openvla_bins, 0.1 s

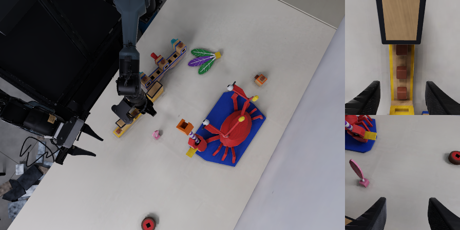R -234 93 741, 71 46 54, -41 89 -21, 42. L -121 -41 934, 1 20 98, -73 -67 15, 51. Camera 964, 0 -21 -98

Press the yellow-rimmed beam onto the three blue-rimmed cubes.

128 128 128 128 128 129 110 128 128 128 128 128 128 133
